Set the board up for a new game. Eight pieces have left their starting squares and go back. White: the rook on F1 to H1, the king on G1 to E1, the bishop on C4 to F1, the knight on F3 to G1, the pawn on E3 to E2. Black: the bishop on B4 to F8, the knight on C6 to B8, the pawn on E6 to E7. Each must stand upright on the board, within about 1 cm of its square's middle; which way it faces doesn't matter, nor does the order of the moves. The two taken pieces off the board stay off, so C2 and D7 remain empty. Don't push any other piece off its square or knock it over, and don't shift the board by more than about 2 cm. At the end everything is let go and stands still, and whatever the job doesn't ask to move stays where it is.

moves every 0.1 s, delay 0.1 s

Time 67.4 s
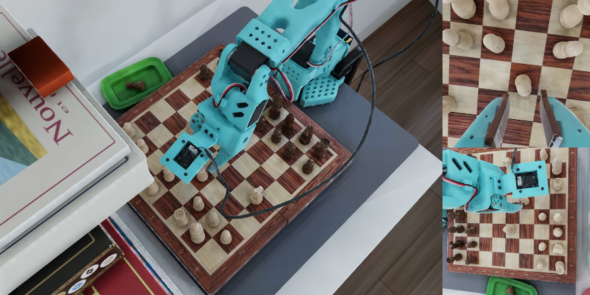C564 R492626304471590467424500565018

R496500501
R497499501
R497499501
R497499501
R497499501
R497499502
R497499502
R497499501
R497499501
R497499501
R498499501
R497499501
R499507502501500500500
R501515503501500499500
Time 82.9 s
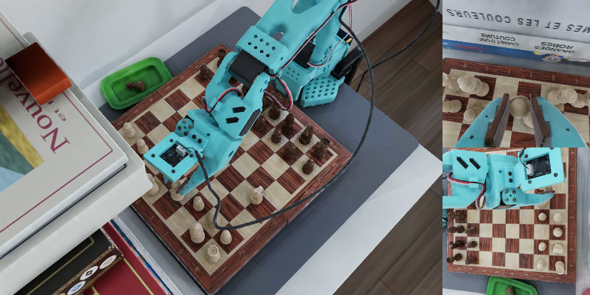C564 R484619292451564441422499563012

R502522490500497499490
R502518496
R503515499
R503506499
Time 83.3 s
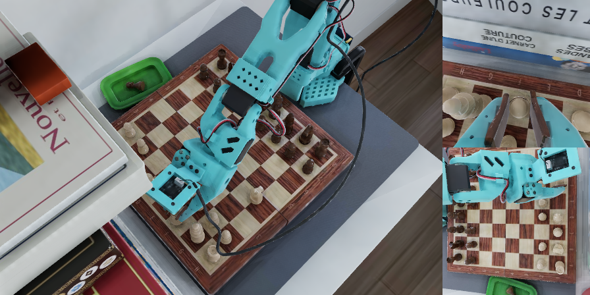C564 R483626288453564439421499561012

R502502499
R502500498
R503500498
R502500498
R502500498
R502500498
R502500498
R502501498
R502500498
R502500498
R502501498
R502500498
R503500498500499500514
R503500497500498500506
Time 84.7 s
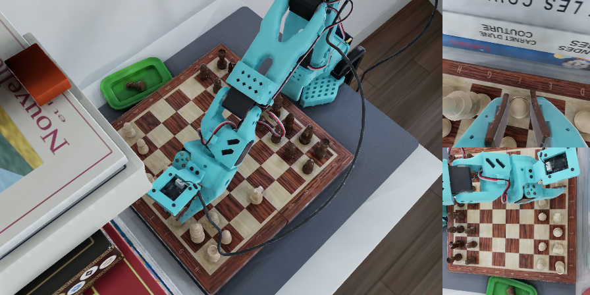C564 R483627288453564439421499561012

R502492497499499500500
R501483496498499501500
R502477497
R502474497
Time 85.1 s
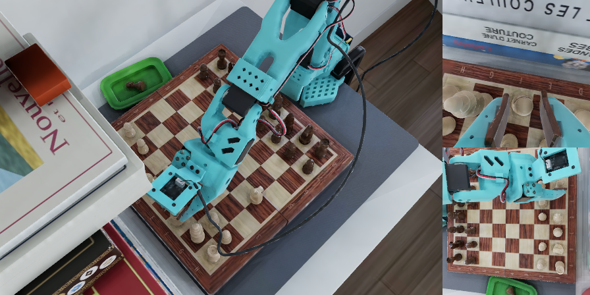C564 R484625288453564440420499560018

R509481492501496499500
R516487486503493498500
R519492484503491498504
R519496485503492498500
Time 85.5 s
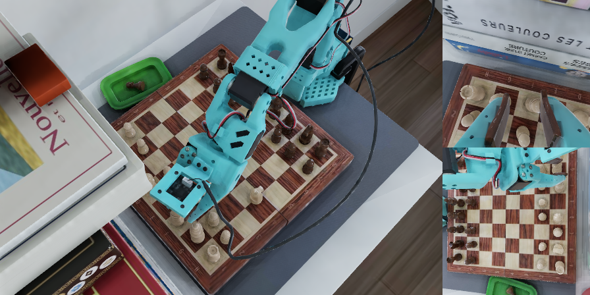C564 R487618284458566438417499555018

R511503491503495498500
R502505498
R500504500
hold
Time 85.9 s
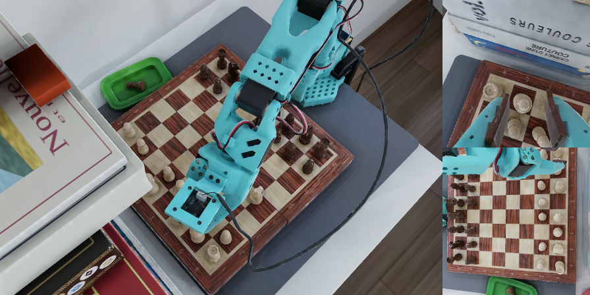C564 R491619282462569438414498550021

hold
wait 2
R500506501500501499500
R500512501
R500515501
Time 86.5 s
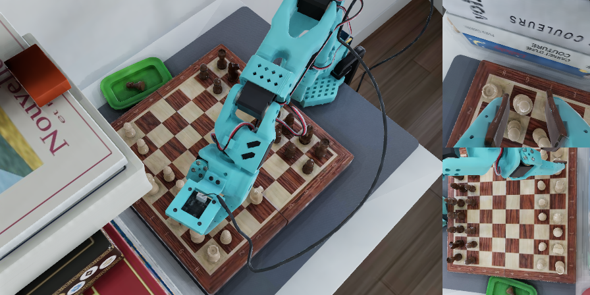C564 R491620282462569438414498550021

R500514501
R502511500
R503507499501499499500
R501502499500500499479
